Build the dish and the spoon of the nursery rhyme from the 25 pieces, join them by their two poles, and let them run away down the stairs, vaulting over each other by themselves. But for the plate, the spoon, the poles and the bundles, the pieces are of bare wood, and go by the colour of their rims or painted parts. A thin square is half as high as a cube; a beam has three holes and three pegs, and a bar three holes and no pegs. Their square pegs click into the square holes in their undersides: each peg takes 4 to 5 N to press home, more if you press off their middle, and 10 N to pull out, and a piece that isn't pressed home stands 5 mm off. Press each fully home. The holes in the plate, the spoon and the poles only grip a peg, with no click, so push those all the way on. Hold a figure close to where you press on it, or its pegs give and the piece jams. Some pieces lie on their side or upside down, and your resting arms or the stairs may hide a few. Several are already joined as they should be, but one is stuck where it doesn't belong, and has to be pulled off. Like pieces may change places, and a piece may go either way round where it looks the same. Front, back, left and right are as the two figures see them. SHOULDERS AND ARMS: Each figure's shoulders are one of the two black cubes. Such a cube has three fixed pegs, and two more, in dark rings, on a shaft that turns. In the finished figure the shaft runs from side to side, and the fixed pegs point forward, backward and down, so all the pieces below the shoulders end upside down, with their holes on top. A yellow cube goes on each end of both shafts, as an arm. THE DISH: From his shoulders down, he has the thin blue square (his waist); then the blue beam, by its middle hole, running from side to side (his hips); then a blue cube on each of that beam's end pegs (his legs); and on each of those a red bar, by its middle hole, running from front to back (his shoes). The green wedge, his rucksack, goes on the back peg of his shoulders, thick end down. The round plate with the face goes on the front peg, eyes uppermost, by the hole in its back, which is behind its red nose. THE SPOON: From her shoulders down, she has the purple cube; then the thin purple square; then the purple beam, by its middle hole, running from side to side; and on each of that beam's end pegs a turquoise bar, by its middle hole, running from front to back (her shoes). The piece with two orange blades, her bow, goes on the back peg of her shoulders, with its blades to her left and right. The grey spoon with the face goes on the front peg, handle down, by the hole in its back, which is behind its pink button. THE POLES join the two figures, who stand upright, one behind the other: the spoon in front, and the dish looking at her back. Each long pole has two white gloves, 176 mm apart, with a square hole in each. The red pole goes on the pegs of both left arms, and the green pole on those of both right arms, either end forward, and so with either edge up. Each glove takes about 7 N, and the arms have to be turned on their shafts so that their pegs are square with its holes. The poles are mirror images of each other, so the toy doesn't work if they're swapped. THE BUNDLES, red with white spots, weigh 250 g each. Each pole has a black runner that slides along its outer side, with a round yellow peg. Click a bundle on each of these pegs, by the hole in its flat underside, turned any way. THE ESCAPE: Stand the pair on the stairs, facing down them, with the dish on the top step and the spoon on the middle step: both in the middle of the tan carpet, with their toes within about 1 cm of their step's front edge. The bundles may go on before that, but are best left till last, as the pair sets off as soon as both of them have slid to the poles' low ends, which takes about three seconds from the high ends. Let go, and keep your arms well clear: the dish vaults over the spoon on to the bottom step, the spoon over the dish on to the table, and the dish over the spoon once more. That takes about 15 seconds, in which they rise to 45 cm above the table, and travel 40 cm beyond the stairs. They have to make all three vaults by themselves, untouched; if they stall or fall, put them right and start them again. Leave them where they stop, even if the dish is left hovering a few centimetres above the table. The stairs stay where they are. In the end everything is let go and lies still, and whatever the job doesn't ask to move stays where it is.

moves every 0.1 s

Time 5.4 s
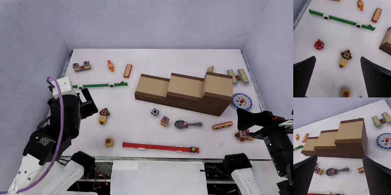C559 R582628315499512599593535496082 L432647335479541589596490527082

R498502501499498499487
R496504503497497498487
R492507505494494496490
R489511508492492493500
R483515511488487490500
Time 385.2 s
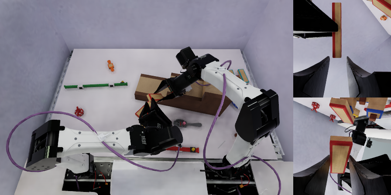C559 R507660345430570484547528416033 L501651336513535593427567485030

R499502497502497500490 L450472492501486491500
R499502497502497500490 L452478498501485493500
R498503495504494499490 L449482502501484492500
R496504493506491499490 L447484506500483491500
R496504493506491498490 L450486508500483491500
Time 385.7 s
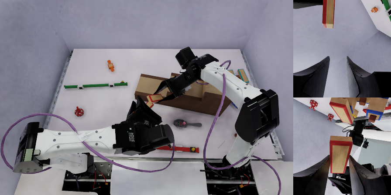C559 R506660344430570484551532420033 L487644335505537593438574474030

R495506492508488497490 L447484509501482490500
R496509491510485496490 L447485508501482489500
R497512492508487495490 L454489506501485491500
R498515490509485494490 L452490505500484489500
R499516490510484493490 L452491503500483488500
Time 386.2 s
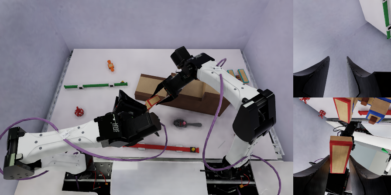C559 R504660341433572482563542434033 L472639338494537593454581464030

R500514492508486494490 L459494503500485490500
R499514491509484494490 L456496501500485489500
R500516490510483494490 L454497499499484488500
R501515492508486494490 L461499499499486490500
R501515491509484494490 L458500497499485489500
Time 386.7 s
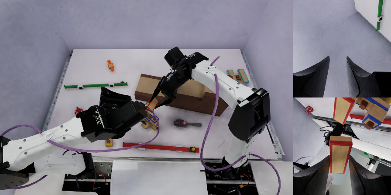C559 R502662338438576480574548453033 L457636340483539590473586457030

R502514491510482494490 L458502495499484488500
R502515491512479494490 L452503493499481486500
R502515489513477494490 L449503491499479485500
R503516488513476493490 L451504489499479485500
R504515489513476493490 L454506488499479485500
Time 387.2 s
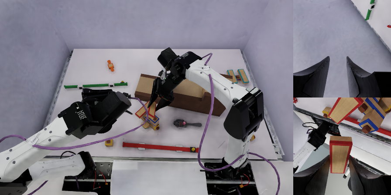C559 R501663335445581478583552480033 L440636338469544585498589454030

R505515490513476494490 L457508486499479485500
R507515491513475494490 L460509485499479485500
R507514492513475494490 L463510484500478484500
R507513493513475494490 L466511484500478484500
R507512495509482494490 L477509488500484488500
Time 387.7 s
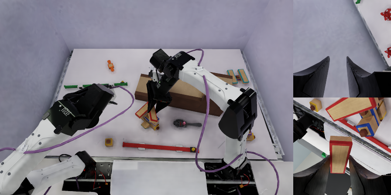C559 R501665332453585477585551514032 L425638335457550575525587456030

R508512495508482494490 L480509489499485489500
R508511496508483494490 L482509490500486489500
R506511497507485495490 L482508491500486490500
R506510496507485495490 L483508492500487490500
R506510497506486495490 L487507493500488490500
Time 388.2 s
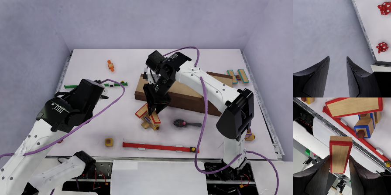C559 R502666330458588477581548534032 L419641332451556567540583461030

R506509498506487495490 L488507494500489490500
R505509499506488495490 L489506495500490491500
R505509499504491494490 L492505497500492493500
R505509498505489494490 L493505498500492493500
R505509498506486494490 L493504499501492492500
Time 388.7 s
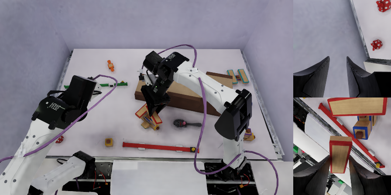C559 R502666330461589478576545548032 L415642331449560562551579465030

R506509497507485494490 L492505499501491492500
R506508498505488495490 L494505500501493494500
R506509499503493495490 L498504501501495496500
R506508501501496495490 L500502503501497497500
R505508501500498495490 L500502503501497498500
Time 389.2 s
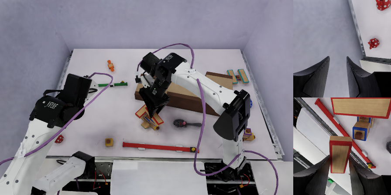C559 R502667329463590478570542558032 L414643330449562559555576467030

R505507501500499495490 L500501502501497498500
R504507501500500495490 L499501502501497498500
R504507501500500494490 L499501502502497498500
R504507501500500494490 L499501502501497498500
R504507501500500495490 L499501502501497498500
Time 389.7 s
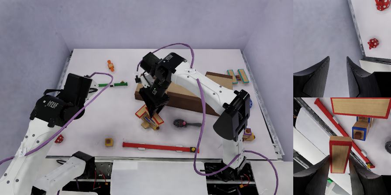C559 R502666329464591479570542559032 L414643330449563559556576467030

R504508500499500495490 L499501502501497498500
R504508500499500495490 L499501501501497498500
R504508500499500495490 L499501501501497498500
R504508500499500495490 L499501501501498499500
R504508500499500495490
R504508500499500495490
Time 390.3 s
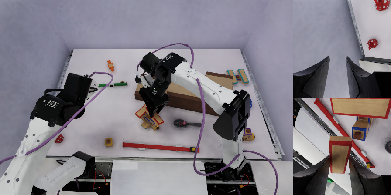C559 R502667329464591478570541558032 L414643331449563559556576468030

R504507500499500495490
R503505500500500496490
R502501500
R501498499
R500498499
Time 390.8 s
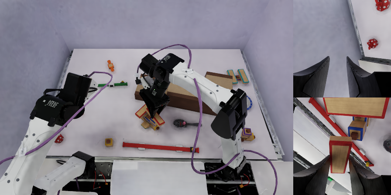C559 R503669330468592478572539558032 L414643331449563559557576469030

R500498499
R500498499
R500497499
R500498499
R500498499
R499498499
R499498499
R500498498504492500490 L498501500500498499500
R501498497507485500490 L496502499500497498500
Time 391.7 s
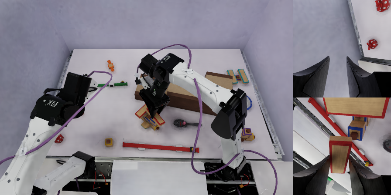C559 R503669329469592478570538560032 L413643331448563558558576470030

R501498497510479500490 L497501500500497498500
R502500497510476500490 L499501500
R504501498511475499490
R505502500511474499490
R506502501511474499490
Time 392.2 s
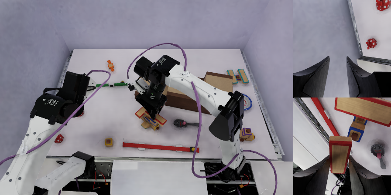C559 R503668328474595481550530581032 L412644331448564557559575471030

R505501501510473499490
R505501501510473498490
R504501502510473498490
R505501501510473497490
R505501501510473497490
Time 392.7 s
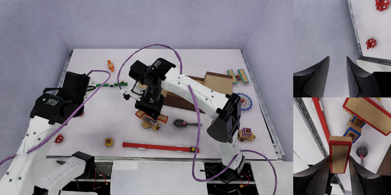C559 R504669328481597484522520596032 L413644331448564557560575471030

R505501502510473497490
R505501503510473497490
R505501503509473497490
R505500503509472496490
R505500503509472496490
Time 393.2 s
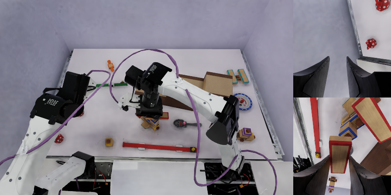C559 R504669328488599489490509599032 L413644331448564557560575471030

R505500503508472496490
R504500503508472495490
R505500503508473495490
R504501502508472494490
R504502502507472494490
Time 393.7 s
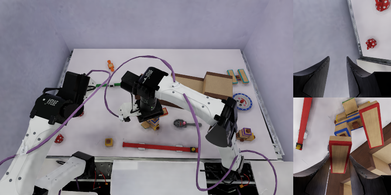C559 R504669329494600496459501591032 L413644331448564557560575471030

R505504501506472493490
R506507501506473493490
R508511500505477493490
R507513500504482494490
R505509501504487497490
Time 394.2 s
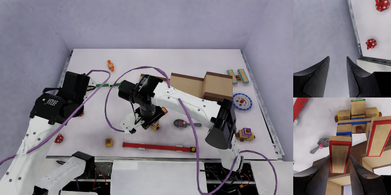C559 R505674329504600498435504576032 L413644331448564557560575471030

R501503503504491500490
R501501503504494501490
R501501502503496502490
R502503500503498502490
R502501499502499502490
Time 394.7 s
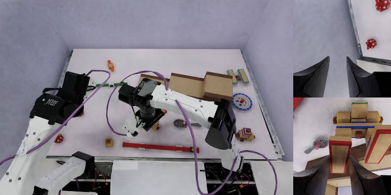C559 R505678330506600499431505572032 L413644331448564557560575471030

R502496500503499502490
R501492500503499503490
R502492499503499503490
R502492499502499502490
R503492499
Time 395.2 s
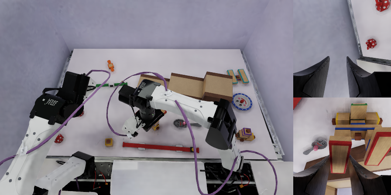C559 R505679330505600500430504571032 L413644331448564557560575471030

R503491499
R503491499
R502491499502500502490
R502491499502500502490
R502491499502500502490
R502491499502500502490
R502491499502500502490
R502492499502500502490
R502493499
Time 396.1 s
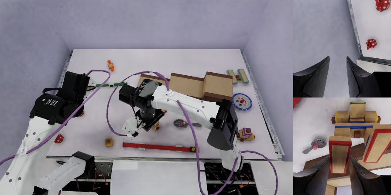C559 R505677330504600502430501571032 L413644331448564557560575471030

R503498499
R503502499
R503504499
R502503499
R502503499
R502503499
R502503499
R502503499
R502503499
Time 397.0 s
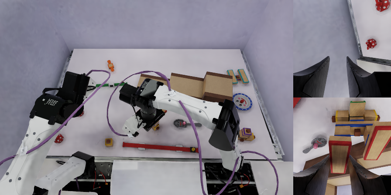C559 R505676330503600502430501571032 L413644331448564557560575471030

R502503499
R501502500
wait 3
R499501501
R498501502500499501490
R496503504500497501490
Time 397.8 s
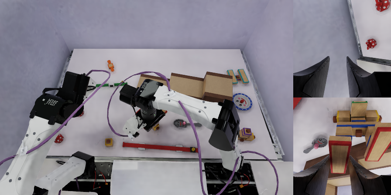C559 R505677329504600502429501571032 L413644331448564557560575471030

R495504505499496501490
R495504506499495500490
R496504506499496500490
R496506505499497500490
R496508504
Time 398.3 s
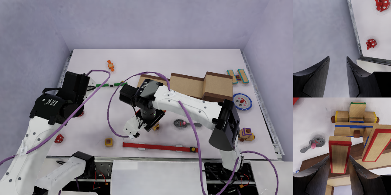C559 R505677330503600502426501568032 L413644331448564557560575471030

R496510503
R497511503
R498512503
R499512502
R499511502
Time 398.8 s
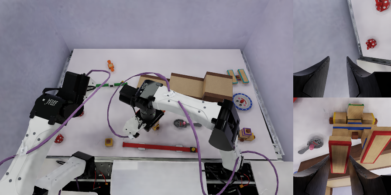C559 R504678330502600503426500567032 L413644331448564557560575471030

R499510502
R499509502
R499508502
R500508502
R500508502
R500508502
R500508501
R500508501
R500508501
R500508502
R500508502
R500507501
R500507501
R500507501
R500507501
R500507501
R500507501
R500507501
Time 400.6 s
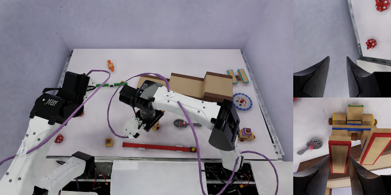C559 R504679330502600503426500567032 L413644331448564557560575471030

R500507501
R500505501
R500502500
R500502500
R500502500
R500502500
R500502500
R500502500
R500502500
R500502500
R500502500
R500502500
R500503501
R501503502
R501504502
R501504502
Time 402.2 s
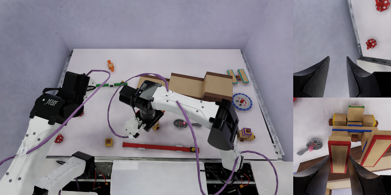C559 R504680331503600502426501567031 L413644331448564557560575471030

R501504501
R501504501
R501504501
R501504501
R501504501
R501504502
R501504502
R501504502
R501504501
R501504502
R501504501
R501504501
R501504501
R501504502
R501504501
R501504501
R501504501
R501507502
R501510502
R501513502
R501513502
R501513502
R501513502
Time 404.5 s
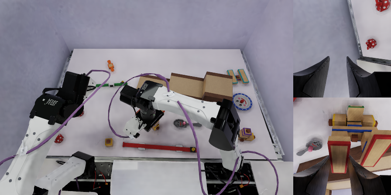C559 R504680331502600502425500567031 L413644331448564557560575471030

R501513502
R501513502
R501513502
R501513502
R501513502
R501513502
R501513502
R501513502
R501513502
R501513502
R501513502
R501513502
R501513502
R501513502
R501513502
R501505503
R501497503
R501495503
R501492503
R501493501
R501493500
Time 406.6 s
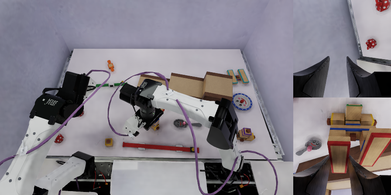C559 R503680332502600501426501567031 L413644331448564557560575471030

R501495499
R501497499
R501499499
R501500499
R502501499
R503502499
R503503499
R503504499
R503504499
R503504499
R503504499
R502504499
R502504499
R502504499
R502504499
R502504499
R502504499
R502504499
R502504499
R502504499
R502504499
R502504499
R502504499
R502504499
R502504499
R503502498
R503501498
R503502498
R503503498
R503503498
R503504498
R503504498
R503504498
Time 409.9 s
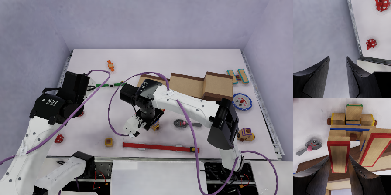C559 R504680332502600501426500567031 L413644331448564557560575471030

R503504498
R503504498
R503504498
R503504498
R503504498
R503504498
R503504498
R503504498
R503504498
R503504498
R503504498
R503504498
R503504498
R503504498
R503504498
R503502498
R503501497
R503502497
R503503497
R503503497
R503504498
R503504497
R503504497
R503504497
R503504497
R503503498
R503504498
R503504497
R503504497
R503504497
R503504497
R503504497
R503504497
R503504497
R503504497
R503504497
R503504497
R503504497
R504503497
R504502497
R504502497
R504503497
R504504497
R504504497
R504504497
R504504497
R504504497
R504504497
R504504497
R504504497
R504504497
R504504497
R504504497
R504504497
R504504497
R504504497
R504504497
R504504497
R504504497
R504504497
R504504497
R504503497
R504502497
R504502497
R504503497
R504504497
R504504496
R504504497
R504504497
R504504497
R504504497
R504504497
R504504497
R504504497
R504504497
R504504497
R504504497
R504504497
R504504497
R504504497
R504504497
R504504496
R504504497
R504504497
R504503496
R504502496
R505502496
R505503496
R505504496
R505504496
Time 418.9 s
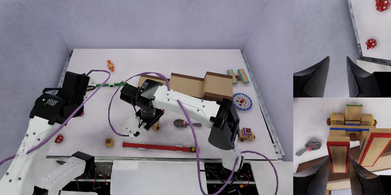C559 R504680332501600502426500567031 L413644331448564557560575471030

R504504496
R504504497
R504504496
R504504496
R504504497
R504504497
R504504497
R504504497
R504504496
R505504496
R504504497
R504504497
R504504496
R504504497
R504504496
R505504496
R504504496
R505503496
R505502496
R505503496
R505504496
R505504496
R505505496
R505505496
R505504496
R505504496
R505504496
R505504497
R505504496
R505504496
R505504496
R505504496
R505504496
R505504496
R505504496
R505504497
R505504496
R505504496
R505504496
R505504496
R505503496
R505502496
R505503496
R505504496
R505504496
R505504496
R505504496
R505504496
R505504496
R505504496
R505504496
R505504496
R505504496
R505504496
R505504496
R505504496
R505504496500500497490
R505504496500500497490
R505504496
R505504496
R505504496
R505504496
R505504496
R505503496
R506503496
R506503496
R506504496
R506505496500500497490
R506505496
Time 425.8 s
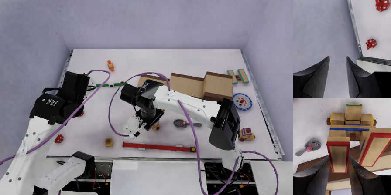C559 R504680332501600502426499567031 L413644331448564557560575471030

R505505496
R505505496500500497490
R505505496500500497490
R505505496500500497490
R505505496500500497490
R505505496500500497490
R506505496500500497490
R505505496500500497490
R505505496500500497490
R505505496500500497490
R505505496500500497490
R505505496500500497490
R505505496500500497490
R505505496500500497490
R505505496500500497490
R505505496500500497490
R505505496500500497490
R505504496500500497490
R505502495500500497490
R505503495500500497490
R505504495500500497490
R506504496500500497490
R506505496500500497490
R506505496500500497490
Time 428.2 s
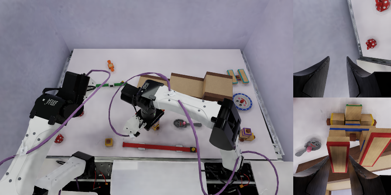C559 R504680332500600502426499567031 L413644331448564557560575471030

R505505495500500497490
R505505495499500496490
R505505495499500496490
R505505496499500496490
R505504496500500497490
R505504496500500497490
R505505496500500497490
R505505496499500496490
R505505496499500496490
R505504496500500496490
R505505496500500497490
R505504496500500497490
R505504496500500497490
R505505495499500496490
R505505495499500496490
R505505495499500496490
R506504496500500497490
R506503496500500497490
R506503495500500497490
R506504495499500496490
R506505495499500496490
R506505495499500496490
R506505496500500497490
R506505496500500497490
R506505495499500496490
R506505495499500496490
R506505495499500496490
R506505496500500496490
R506505496500500497490
R506505496499500496490
R506505495499500496490
R506505495499500496490
R506505496499500496490
R506505496499500496490
R505505496500500496490
R505505496500500497490
R505505496500500497490
R506505495499500496490
R506505495499500496490
R506504495499500496490
R506502495499500496490
R506503495499500496490
R505504496500500497490
R504505496500500497490
R505505496500500497490
R506505496499500496490
R506505495499500496490
R506505495499500496490
R506505495499500496490
R506505496499500496490
R506505496499500496490
R506505496499500496490
R505505496500500497490
R505505496500500497490
R506505496499500496490
R506505495499500496490
R506505495499500496490
R506505496499500496490
R506505496499500496490
R506505496499500496490
R505505496500500497490
R505505496500500497490
R506504495499500496490
R506503495499500496490
R506503495499500496490
R506504495500500497490
R505505496500500497490
R505505496500500497490
R506505495499500496490
R506505495499500496490
R506505495499500496490
R506505495499500496490
R506505495499500496490
R506505495499500496490
R506505495499500496490
R506505495500500497490
R506505495500500497490
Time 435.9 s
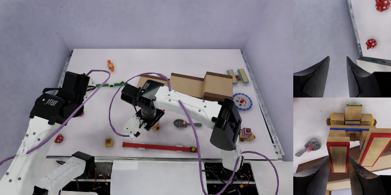C559 R504680332500600502426498567031 L413644331448564557560575471030

R506505495499500496490
R506505495499500496490
R506505495499500496490
R505505496499500496490
R505505496499500496490
R505505496499500496490
R505505496500500497490
R505505496500500497490
R505504495500500497490
R507503494499500496490
R507504494499500496490
R507504494499500496490
R506505494499500496490
R506505494499500496490
R506505494499500496490
R507505495499500496490
R507505495499500496490
R506505494499500496490
R506505494499500496490
R506505494499500496490
R506505495499500496490
R506505494499500496490
R506505495499500496490
R506505495499500496490
R506505494499500496490
R506505495500500496490
R506505495500500497490
R506505495499500496490
R507505495499500496490
R507505494499500496490
R506505494499500496490
R506504494499500496490
R506502494499500496490
R506503495499500496490
R505504495499500496490
R505505495500500497490
R505505495500500497490
R505505495500500497490
R506505495499500496490
R506505495499500496490
R506505495499500496490
R506505494499500496490
R506505494499500496490
R506505495499500496490
R506505495499500496490
R506505495499500496490
R506505495499500496490
R506505495499500496490
R506505495499500496490
R505505495499500496490
R505505495500500496490
R505505495500500496490
R505505495499500496490
R506505495499500496490
R506504495499500496490
R505503494500500496490
R505503494500500496490
R505504494500500497490
R506505496500500497490
R506505496500500497490
R507505495499500496490
R506505494499500496490
